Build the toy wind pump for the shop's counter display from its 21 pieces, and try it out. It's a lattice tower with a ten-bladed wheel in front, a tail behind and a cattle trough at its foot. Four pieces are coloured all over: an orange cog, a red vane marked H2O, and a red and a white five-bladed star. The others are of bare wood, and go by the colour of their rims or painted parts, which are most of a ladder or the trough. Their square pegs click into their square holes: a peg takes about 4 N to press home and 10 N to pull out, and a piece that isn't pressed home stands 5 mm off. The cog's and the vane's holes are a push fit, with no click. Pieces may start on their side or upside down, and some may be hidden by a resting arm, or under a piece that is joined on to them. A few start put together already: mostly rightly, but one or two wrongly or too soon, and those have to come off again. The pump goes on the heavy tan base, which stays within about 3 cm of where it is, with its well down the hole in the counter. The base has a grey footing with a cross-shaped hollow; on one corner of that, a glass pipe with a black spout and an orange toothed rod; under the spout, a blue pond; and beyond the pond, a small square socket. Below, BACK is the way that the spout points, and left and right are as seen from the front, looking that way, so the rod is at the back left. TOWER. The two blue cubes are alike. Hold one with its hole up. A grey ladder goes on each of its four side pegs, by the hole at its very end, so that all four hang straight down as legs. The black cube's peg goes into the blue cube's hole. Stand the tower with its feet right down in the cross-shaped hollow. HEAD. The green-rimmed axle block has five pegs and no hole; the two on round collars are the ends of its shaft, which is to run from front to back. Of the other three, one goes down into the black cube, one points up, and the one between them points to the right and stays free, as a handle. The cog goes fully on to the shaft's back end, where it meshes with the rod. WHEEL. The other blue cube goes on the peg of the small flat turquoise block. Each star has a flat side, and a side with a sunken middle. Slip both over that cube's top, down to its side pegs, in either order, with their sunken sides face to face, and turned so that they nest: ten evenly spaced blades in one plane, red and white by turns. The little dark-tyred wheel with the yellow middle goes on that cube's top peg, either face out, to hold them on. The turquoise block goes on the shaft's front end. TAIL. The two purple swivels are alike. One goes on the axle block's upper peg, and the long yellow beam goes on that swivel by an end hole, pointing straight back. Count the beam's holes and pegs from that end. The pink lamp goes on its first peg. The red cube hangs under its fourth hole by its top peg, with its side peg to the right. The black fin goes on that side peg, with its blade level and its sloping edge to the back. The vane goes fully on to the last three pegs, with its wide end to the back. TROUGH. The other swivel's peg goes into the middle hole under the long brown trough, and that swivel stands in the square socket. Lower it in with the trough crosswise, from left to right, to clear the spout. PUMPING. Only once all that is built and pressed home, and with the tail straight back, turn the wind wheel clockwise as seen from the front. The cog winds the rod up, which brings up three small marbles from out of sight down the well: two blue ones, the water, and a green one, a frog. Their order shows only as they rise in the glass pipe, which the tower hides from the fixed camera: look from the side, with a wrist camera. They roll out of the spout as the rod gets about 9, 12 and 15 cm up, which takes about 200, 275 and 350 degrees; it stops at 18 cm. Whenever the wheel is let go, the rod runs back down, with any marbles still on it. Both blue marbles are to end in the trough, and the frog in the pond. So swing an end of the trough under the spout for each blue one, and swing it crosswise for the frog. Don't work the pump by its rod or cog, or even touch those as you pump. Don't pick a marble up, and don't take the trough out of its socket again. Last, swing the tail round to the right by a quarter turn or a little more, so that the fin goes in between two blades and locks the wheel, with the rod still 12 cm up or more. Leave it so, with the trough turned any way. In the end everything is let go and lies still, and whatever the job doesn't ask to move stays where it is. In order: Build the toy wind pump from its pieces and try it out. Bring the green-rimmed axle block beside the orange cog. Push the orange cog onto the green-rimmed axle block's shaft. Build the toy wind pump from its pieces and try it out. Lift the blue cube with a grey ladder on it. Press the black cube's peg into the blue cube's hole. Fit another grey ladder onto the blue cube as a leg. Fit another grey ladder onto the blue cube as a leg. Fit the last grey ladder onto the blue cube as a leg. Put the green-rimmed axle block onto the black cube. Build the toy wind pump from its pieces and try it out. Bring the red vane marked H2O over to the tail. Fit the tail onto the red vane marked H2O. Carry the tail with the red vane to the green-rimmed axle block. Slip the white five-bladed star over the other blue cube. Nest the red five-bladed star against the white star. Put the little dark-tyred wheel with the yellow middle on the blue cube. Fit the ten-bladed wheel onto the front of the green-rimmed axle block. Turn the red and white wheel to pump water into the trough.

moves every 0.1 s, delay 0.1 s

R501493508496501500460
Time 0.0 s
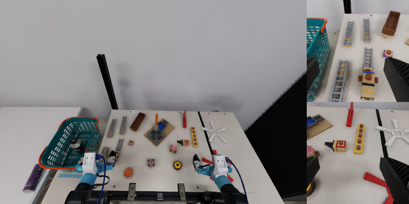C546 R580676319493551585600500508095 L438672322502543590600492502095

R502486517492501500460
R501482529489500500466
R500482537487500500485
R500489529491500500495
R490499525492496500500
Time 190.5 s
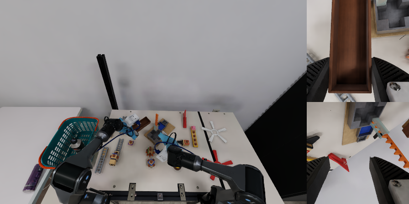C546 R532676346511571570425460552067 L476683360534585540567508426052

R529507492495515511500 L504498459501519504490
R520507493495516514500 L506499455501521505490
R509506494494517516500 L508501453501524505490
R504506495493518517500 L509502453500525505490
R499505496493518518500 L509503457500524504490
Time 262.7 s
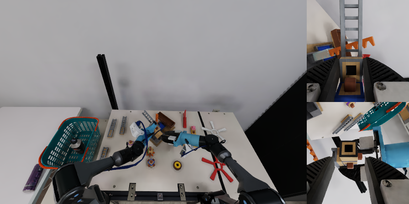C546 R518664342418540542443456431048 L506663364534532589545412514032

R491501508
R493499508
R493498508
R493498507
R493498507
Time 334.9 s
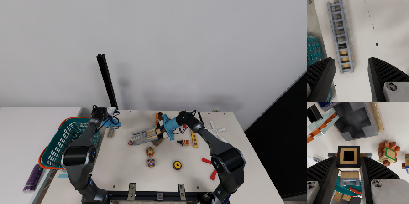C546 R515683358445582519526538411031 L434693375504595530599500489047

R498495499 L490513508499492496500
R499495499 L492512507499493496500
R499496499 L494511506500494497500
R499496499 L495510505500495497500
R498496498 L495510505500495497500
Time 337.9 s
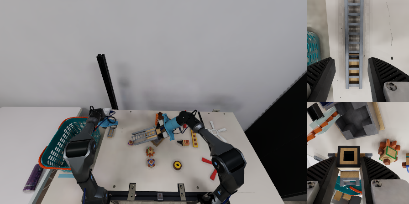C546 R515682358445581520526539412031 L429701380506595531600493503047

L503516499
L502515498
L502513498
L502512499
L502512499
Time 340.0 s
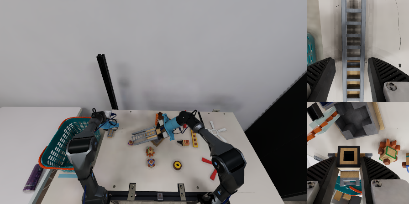C546 R515682358445581519526539412031 L429709381506595530600493503047

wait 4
L501500499500500500460
L501500499500500500460
L500499500500500500468
L500499500501500500470
L500499500501500500470
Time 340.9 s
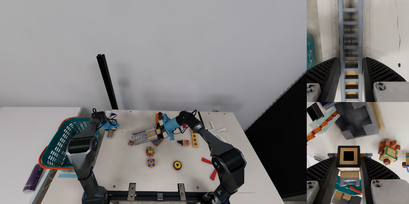C546 R515682358445581519526539412031 L429709381506595530600493503031

L500499500500500500470
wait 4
L500490500
L500482500
L500473499500498500490
L501466500501497500490
L502473499501490501490
L504482498500484501490
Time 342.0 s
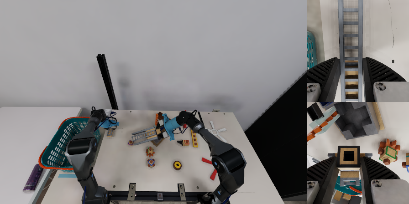C546 R515682358445581519526539412031 L430703381506595529599492506031

L505492496499478501490
L504495496499477501490
L501495497500483501490
L501496497500483501490
L502497496500481501490
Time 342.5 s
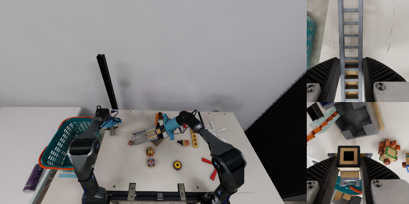C546 R515682358445581519526539412031 L432702381497596528595493532031

L502497496500484501490
L501498496501485501490
L500499495501485501490
L499499495500488501490
L498496498501493501490
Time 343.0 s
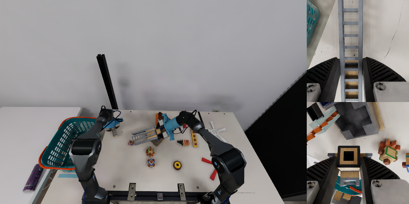C546 R515682358445581519526539412031 L434703380491596527586494551031

L498495499501497502490
L497496498
L497496498
L497496498
L497495499
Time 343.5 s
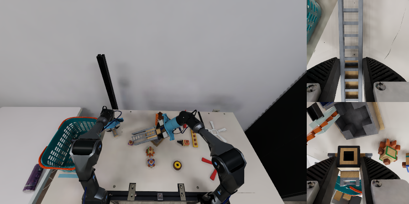C546 R515682358445581519526539412031 L434704380490596527585494553031

L497495500
L498495500
L499496500
L499497500
L499497500
L499497500
L499497500
L499497500
L499497500
L499498499
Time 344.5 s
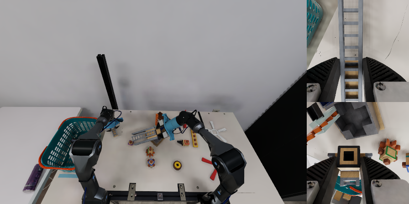C546 R515682358445581519526539412031 L433703380489595528585495553031

hold
hold
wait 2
L500507500
L500511500
L500513500
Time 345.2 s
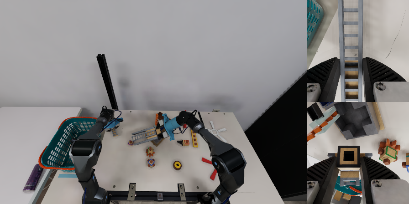C546 R515682358445581519526539412031 L433703379488595528584495553031

L500514502
L500514503
L500515503
L500516502
L500516502
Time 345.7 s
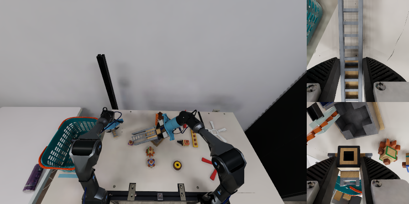C546 R515682358445581519526539412031 L433706379488595528584495553031

L500515502
L500512502
L500510502
L500508501
L500508501
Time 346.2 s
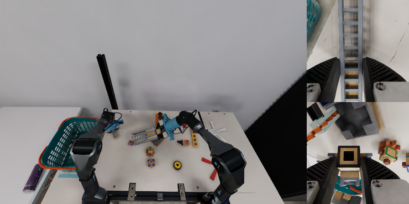C546 R515682358445581519526539412031 L433708379488595528584495553031

L500508501
L500507502
L500507501
L500507501
L500507502
L500507502
L500507502
L500507502
L500507502
L500507502
L500505501
L500503500
L500502500
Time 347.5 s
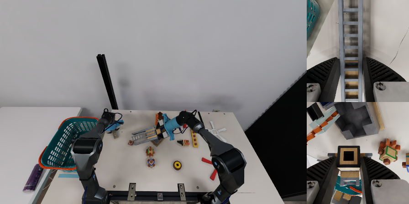C546 R515682358445581519526539412031 L433709379488595528585495553031

L500502500
L500502500
L500502500
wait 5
L500502500500500500518
L500501500500500500518
L500501500500500500514
hold
L500497499
L500497499
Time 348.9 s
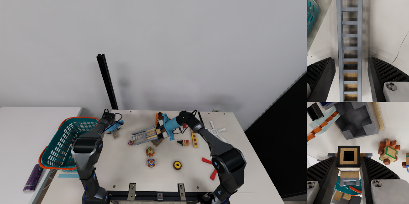C546 R515682358445581519526539412031 L433710379488595528585495553047

L500498499
L501489497
L502481495
L503472493499501500500
L504464493500503501500
L501467493500509503500
L499473491499515506500
L495480490498520508500
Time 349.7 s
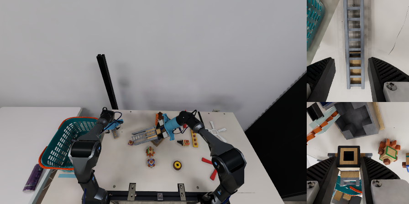C546 R515682358445581519526539412031 L433702376487595527588498548047

L492485489498522510500
L491489488497524510500
L491490488496524511500
L491490490496524511500
L491489491497524511500
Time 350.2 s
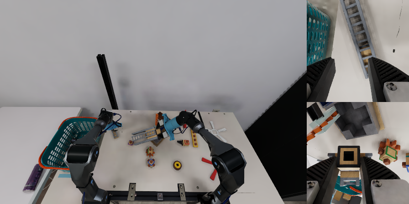C546 R515682358445581519526539412031 L430698372484595527598512518047

L492490491496524510500
L492490492496524510500
L492491494497524510500
L492491494497524511500
L492492495497524511500
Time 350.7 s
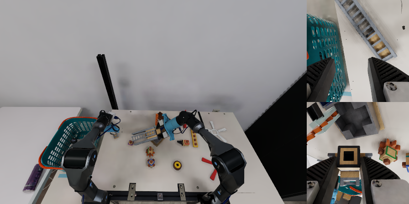C546 R515682358445581519526539412031 L427697367480594527595525484047

L493492495496524510500
L494492496496524510500
L494492496496523510500
L494493496496523510500
L495493497495523510500
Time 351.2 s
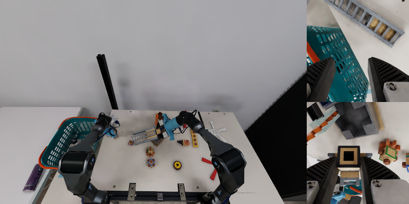C546 R515682358445581519526539412031 L424696364476593528581535453047

L496494498495524511500
L497494498495524511500
L498494498495524510500
L499494499495524510500
L500495499495524510500
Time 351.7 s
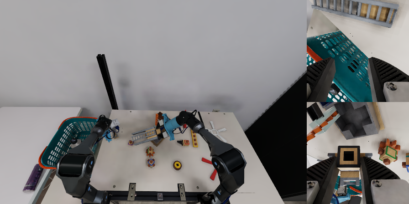C546 R515682358445581519526539412031 L422696362473592528556539427047

L500496500495524510500
L501496500495524509500
L502496501494524509500
L503497501494524510500
L505497501495524510500
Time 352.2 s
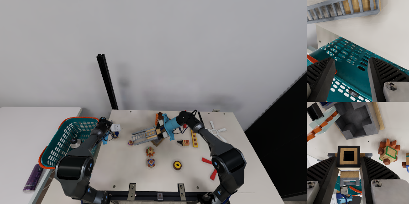C546 R515682358445581519526539412031 L422697361471591529525537410047

L506498501495524509500
L506498502495524509500
L507498503494524509500
L508498503494524509500
L510499502494524509500
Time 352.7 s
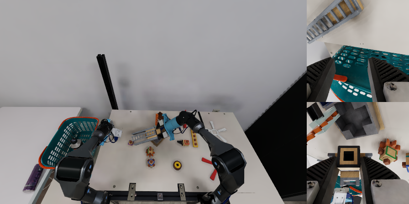C546 R515682358445581519526539412031 L424698361470590531490530405047

L511500502495524509500
L513500502495524509500
L513499503495524509500
L515499503495524509500
L516500503495524509500
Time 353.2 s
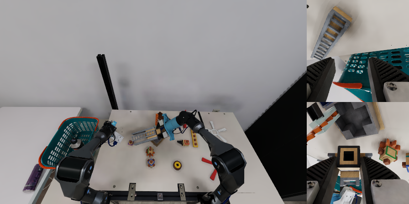C546 R515682358445581519526539412031 L428700361470589534457519412047

L517501502495524509500
L518501502495524508500
L517501501495523507500
L515501501496520507500
L513501500497516505500
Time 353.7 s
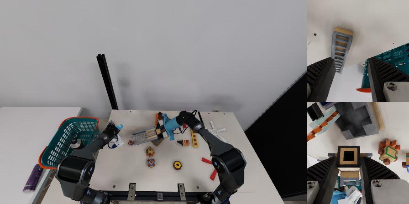C546 R515682358445581519526539412031 L433701362472589537430507429047

L510500499498511503500
L509499499498510503500
L509499499498510503500
L510500499498510503500
L509500499498509503500
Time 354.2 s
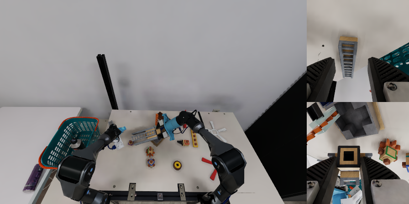C546 R515682358445581519526539412031 L437702362473588538420502440047

L507499499499506502500
L505499499499505501500
L503499499500503501500
L502499499
L501499499
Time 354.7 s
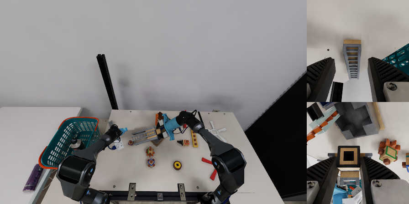C546 R515682358445581519526539412031 L438702362474588539417500444047

L500498500
L500497500
L500498500
L500498500
L500497500
L500497500
L500498500
L500498499
L500497500
L500498500
L500498500
L500497500
L500498500
L500497500
L500498499
L500498500
L500498500
L500497500
L500497500
L500498500
L500498500
L500497500
L498504504
L496510507
L496509506
L495511506
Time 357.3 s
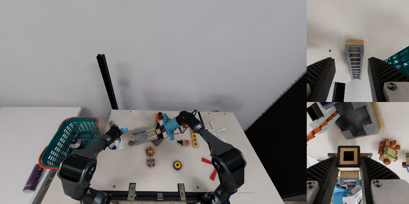C546 R515682358445581519526539412031 L439704363475588540416500446047

L494512505
L494512505
L495511504
L495509504
L495509503
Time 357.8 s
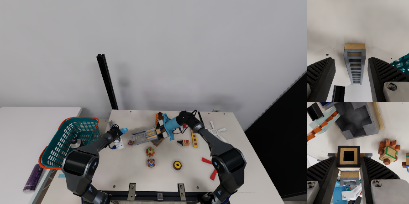C546 R515682358445581519526539412031 L437708366475588540416500446047

L495509503
L495508503
L496506502
L496505500
L497503500
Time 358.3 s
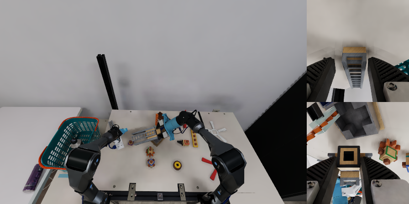C546 R515682358445581519526539412031 L437710367475588540416500446047

L497502499
L497502499
L497502499
L497502499
L497502499
L497501499
L497501499
L498501499
L498501499
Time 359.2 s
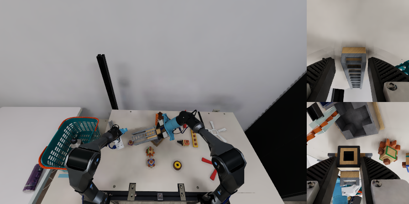C546 R515682358445581519526539412031 L436711367474588540416500445047

L498501499
L498501499
L498501499
L498501499
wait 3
L499501499499499501460
L500500499499499500460
L500500499499500500468
L500500500500500500470
L500499500500500500470
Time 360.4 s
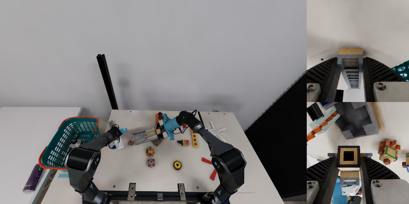C546 R515682358445581519526539412031 L436711367474588540416500445031

L500500500500499500470
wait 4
L499491500
L499482500
R500499500 L500473501
R500499499501500499490 L501465501
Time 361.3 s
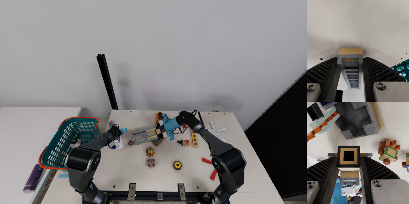C546 R515682358445581519526539412031 L436709366474589538417499445031

R500493494505496497490 L501470502
R499487488508493495490 L501478502
R501481484513489493490 L500486502
R502478482516487491490 L500489502
R504478484518486489490 L501490502
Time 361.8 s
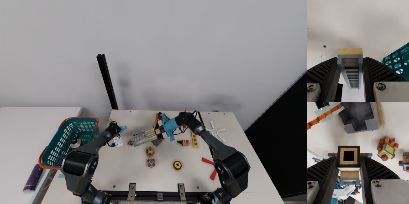C546 R513675354447581524537548420031 L436703366474589537417499444031

R506480487518486489490 L501489503
R507481491519487489490 L501490503
R507480495520488489490 L501490503
R506479499521488490490 L501490503
R506478504522488490490 L501490503
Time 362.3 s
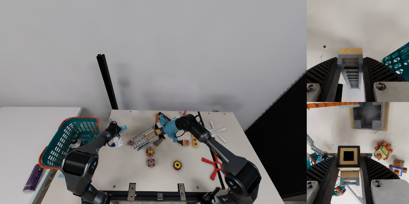C546 R514664349453581535557559443031 L436703366474589537417499444031

R504476508523489491490 L501490503
R503474510524489492490 L501491503
R502472513525489492490 L501494501
R501470514525489493490 L500498500
R499470515525489492490
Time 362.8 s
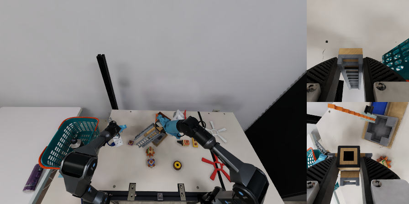C546 R515654351455574551572564471031 L436701367474588539417500445031

R498469515525489492490
R497467516526489492490
R496464517526490493490
R494462517527490493490
R493462516527490493490
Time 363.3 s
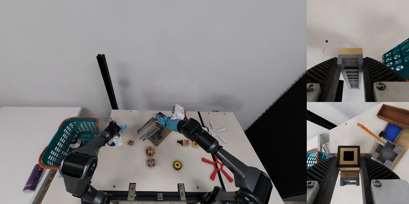C546 R515644356455562564581559501031 L436701367474588539417500445031

R492461515527489493490
R492461515527489492490
R491461513527489492490
R490460512527490492490
R489460511527490492490
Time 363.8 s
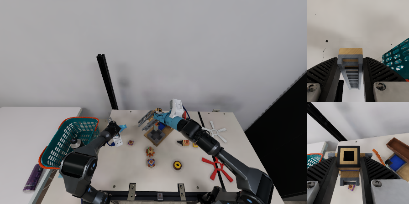C546 R512632361452546574585544528031 L436701367474588539417500445031

R488461509527490491490
R491470506520492494490
R491473505518493494490
R491475504517493494490
R491475504518494494490
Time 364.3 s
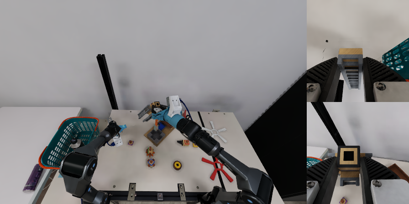C546 R509622364448533579585527545031 L436701367474588539417500445031

R492480504514495496490
R493482503512495496490
R493484502511496496490
R492485502512496496490
R492485503512496497490
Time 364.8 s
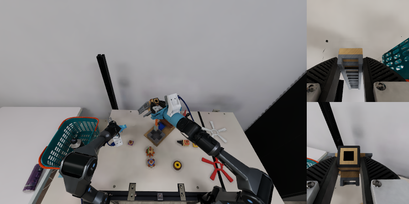C546 R508617365446526580584515552031 L436701367474588539417500445031

R491485503512495496490
R491489502510495496490
R493493502508497497490
R494495502505498498490
R495497502504498499490
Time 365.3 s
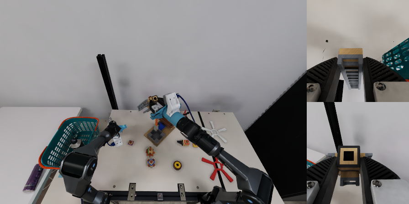C546 R507613365444521580583507556031 L436701367474588539417500445031

R496498502503499499490
R495498502503499499490
R495499502
R496499502
R496499502
